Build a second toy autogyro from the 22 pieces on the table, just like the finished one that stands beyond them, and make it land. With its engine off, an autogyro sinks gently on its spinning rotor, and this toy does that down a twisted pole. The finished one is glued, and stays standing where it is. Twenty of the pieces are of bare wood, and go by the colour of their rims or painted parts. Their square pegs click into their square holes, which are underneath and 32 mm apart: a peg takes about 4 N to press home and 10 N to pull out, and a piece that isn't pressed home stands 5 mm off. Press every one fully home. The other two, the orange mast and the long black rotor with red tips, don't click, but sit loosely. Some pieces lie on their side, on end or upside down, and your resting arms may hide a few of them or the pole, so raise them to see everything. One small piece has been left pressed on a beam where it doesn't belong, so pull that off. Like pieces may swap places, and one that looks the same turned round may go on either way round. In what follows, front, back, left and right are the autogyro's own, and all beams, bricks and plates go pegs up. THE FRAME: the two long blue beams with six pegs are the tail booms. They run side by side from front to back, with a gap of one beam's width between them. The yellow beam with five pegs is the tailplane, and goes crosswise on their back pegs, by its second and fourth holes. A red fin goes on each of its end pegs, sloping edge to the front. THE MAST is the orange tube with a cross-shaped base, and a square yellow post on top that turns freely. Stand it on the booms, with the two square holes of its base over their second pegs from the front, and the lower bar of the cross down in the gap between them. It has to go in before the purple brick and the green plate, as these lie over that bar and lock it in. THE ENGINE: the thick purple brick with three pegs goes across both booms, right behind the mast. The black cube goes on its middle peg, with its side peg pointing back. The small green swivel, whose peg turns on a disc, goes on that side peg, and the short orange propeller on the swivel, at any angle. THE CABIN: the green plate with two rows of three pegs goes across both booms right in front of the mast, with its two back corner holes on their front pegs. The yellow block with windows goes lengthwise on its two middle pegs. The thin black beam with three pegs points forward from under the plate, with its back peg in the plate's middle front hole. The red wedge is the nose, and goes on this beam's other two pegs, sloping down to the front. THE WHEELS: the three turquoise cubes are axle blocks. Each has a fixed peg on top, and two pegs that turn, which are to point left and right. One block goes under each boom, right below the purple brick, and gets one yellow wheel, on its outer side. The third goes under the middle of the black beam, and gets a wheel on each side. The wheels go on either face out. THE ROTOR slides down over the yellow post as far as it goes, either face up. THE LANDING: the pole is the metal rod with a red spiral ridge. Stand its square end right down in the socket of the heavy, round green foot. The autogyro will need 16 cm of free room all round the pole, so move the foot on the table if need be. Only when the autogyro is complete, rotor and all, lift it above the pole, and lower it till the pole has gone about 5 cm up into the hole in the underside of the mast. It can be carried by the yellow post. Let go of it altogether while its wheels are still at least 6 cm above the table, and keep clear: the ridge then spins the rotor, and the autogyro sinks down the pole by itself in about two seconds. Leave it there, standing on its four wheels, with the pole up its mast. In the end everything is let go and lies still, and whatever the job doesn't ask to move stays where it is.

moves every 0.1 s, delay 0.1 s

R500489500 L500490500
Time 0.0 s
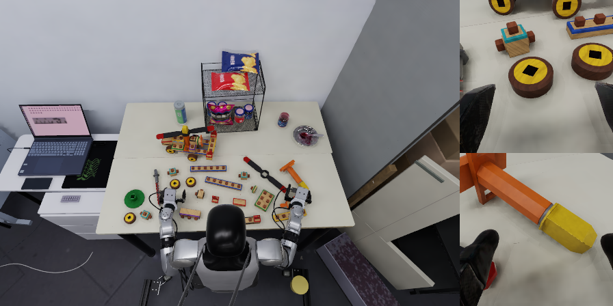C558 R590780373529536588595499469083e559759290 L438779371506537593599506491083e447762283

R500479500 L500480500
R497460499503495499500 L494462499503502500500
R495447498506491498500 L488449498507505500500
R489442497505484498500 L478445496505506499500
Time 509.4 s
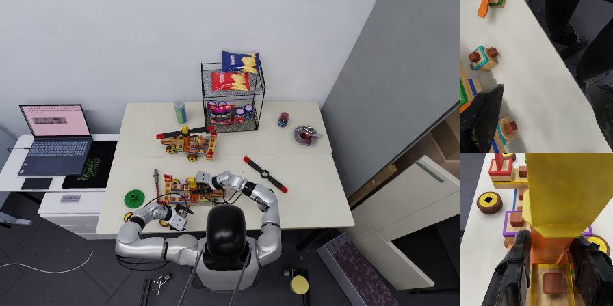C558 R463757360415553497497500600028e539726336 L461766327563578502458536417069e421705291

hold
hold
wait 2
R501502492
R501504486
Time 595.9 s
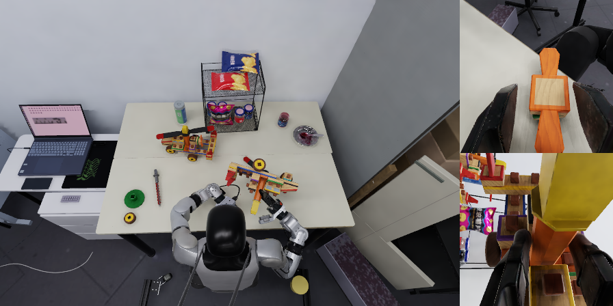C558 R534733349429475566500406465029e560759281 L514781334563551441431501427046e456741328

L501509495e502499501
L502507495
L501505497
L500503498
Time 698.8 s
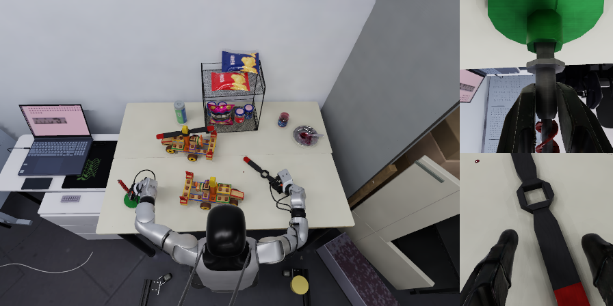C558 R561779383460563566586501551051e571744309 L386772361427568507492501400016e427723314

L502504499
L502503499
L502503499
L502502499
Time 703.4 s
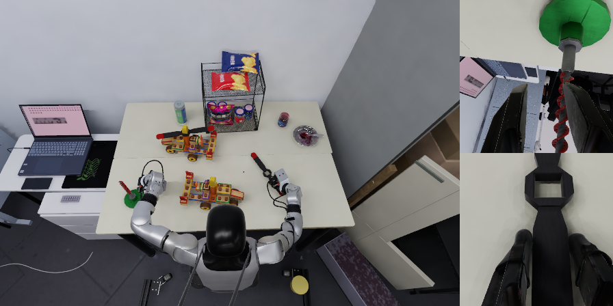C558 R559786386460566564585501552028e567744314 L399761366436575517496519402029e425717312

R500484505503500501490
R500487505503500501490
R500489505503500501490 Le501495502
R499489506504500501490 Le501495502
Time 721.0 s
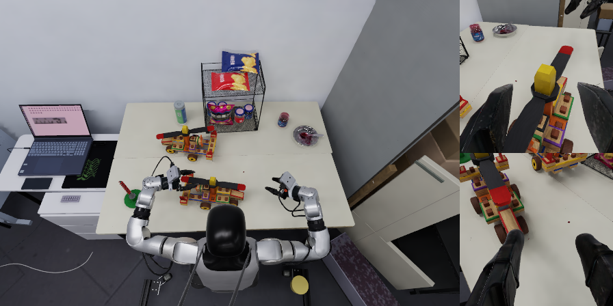C558 R546737359426546549555500583041e583728295 L470728361593525527527501404053e422726302

L508514506499509502500
L506510506500507502500
L506507505501506502500
L505504505502505501500
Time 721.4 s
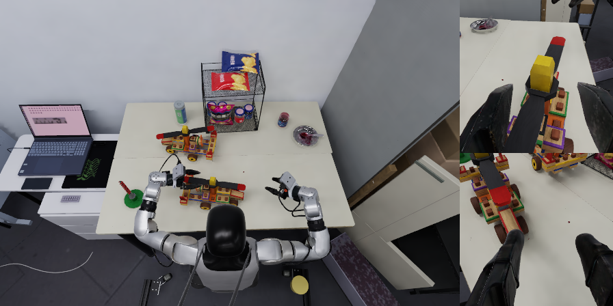C558 R546737359426546549555500583041e583728295 L474733362595527514515498401053e426730309

L504504504502505501500
L504502504502505501500
L504502505502504501500
L505501504502504501500
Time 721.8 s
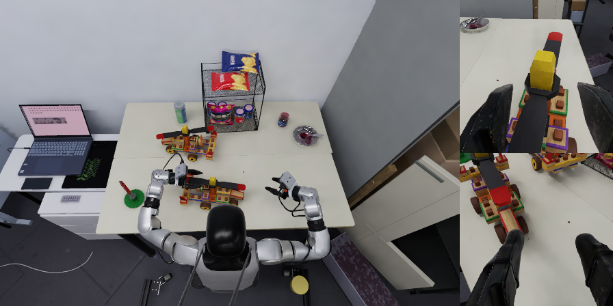C558 R546737359426546549555500583041e583728295 L476736363596527508509498400053e428731313

L503499503502503500500e502494506
L502497502e500493503
L501494502
L501493502
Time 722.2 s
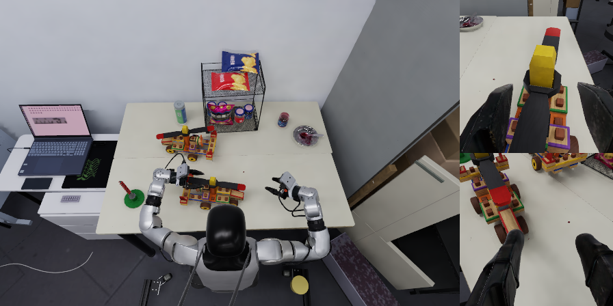C558 R546737359426546549555500583041e583728295 L476738363596528505506498400053e429731314

L500492502
L501492502
L500494502
L500497501
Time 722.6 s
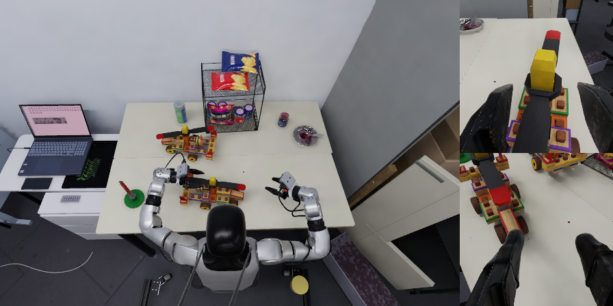C558 R546737359426546549555500583041e583728295 L477737364596527505505499400053e429730314

hold
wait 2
L508503500500502500496
L516506499500504500500
L522508499500505501500
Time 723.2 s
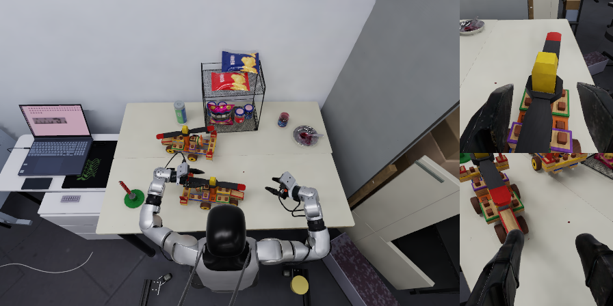C558 R546737359426546549555500583041e583728295 L478737364596526504505500400051e429730315

L523511499500504502500
L520510499
L517509499
L513506499
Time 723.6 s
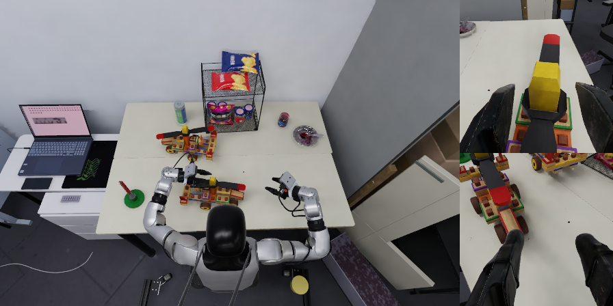C558 R546737359426546549555500583041e583728295 L485739364596527501501500400050e432732317

L510505499
L506504500
L504503500
L503503500e498496500
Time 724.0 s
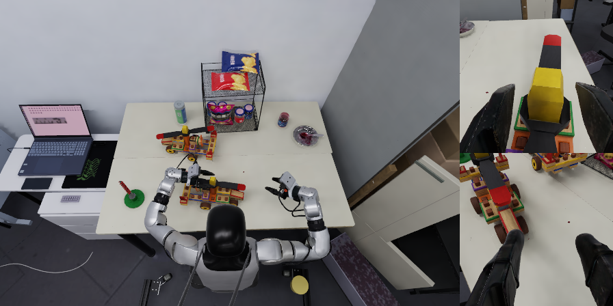C558 R546737359426546549555500583041e583728295 L488740364596527501501500400050e432733318

L502502500e498496500
L502500499500500499460
L501500500500500499460
L500500500500500499463
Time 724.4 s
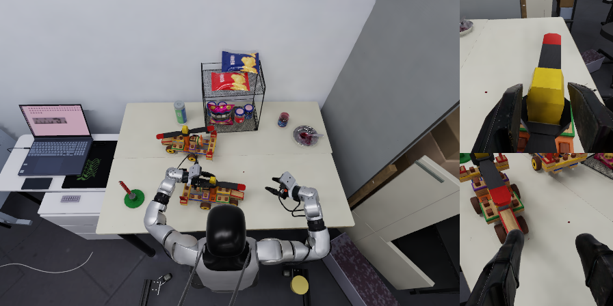C558 R546737359426546549555500583041e583728295 L488741364596528500500500400032e432732318

L500500500500500500473
L500500500500500500476
L500500499500500500476
L500500500500500500476
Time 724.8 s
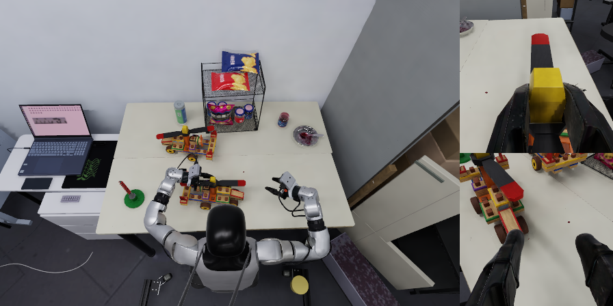C558 R546737359426546549555500583041e583728295 L488741364596527500501500400024e432732318

L501494499
L501488499501500499490
L501481499
L501474499
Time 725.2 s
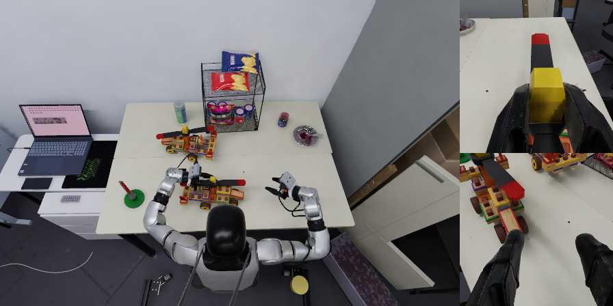C558 R546737359426546549555500583041e583728295 L488740364596528502502498400024e432731318

L501476500503501498490
L502480500504502497490
L503485500504502497490
L502486500504501498490
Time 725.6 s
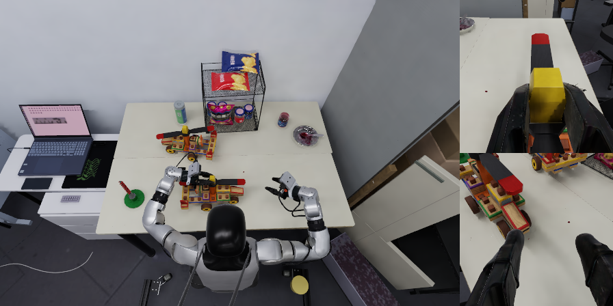C558 R546737359426546549555500583041e583728295 L488738364596529501502497400024e431730318

L502487501504501498490
L502487501504501497490
L502488501504501497490
L501493500502501498490
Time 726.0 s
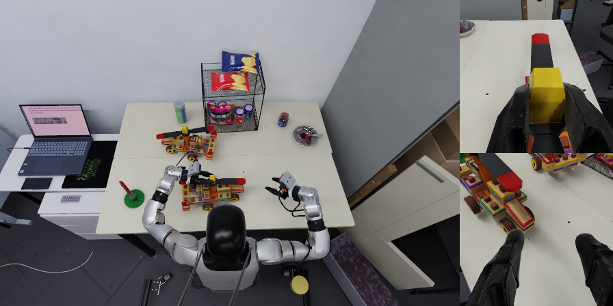C558 R546737359426546549555500583041e583728295 L488736364596528501501498400024e431729318

L501497500
hold
hold
hold
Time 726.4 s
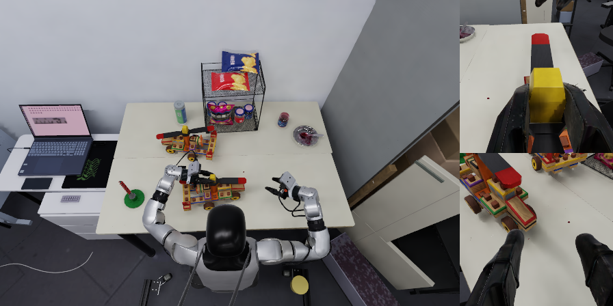C558 R546737359426546549555500583041e583728295 L488734364596527500500500400024e431729318

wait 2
L500488500500498500490
L500477500500496500490
L500466499500494500490
L500461498500494500490
L500469498499495500490
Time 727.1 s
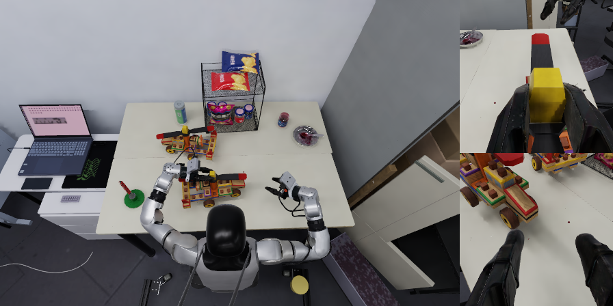C558 R546737359426546549555500583041e583728295 L488726364596527505505501400025e430725318

L500469499498495500490
L499467500498494501490
L498471501499494501490
L498470501499494500490
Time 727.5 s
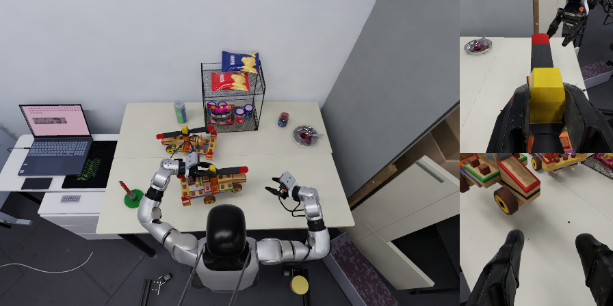C558 R546737359426546549555500583041e583728295 L489712364596526511511501401024e430718319

L498469501498493501490
L497471502498493501490
L493471504498493500490
L491471506497492500490
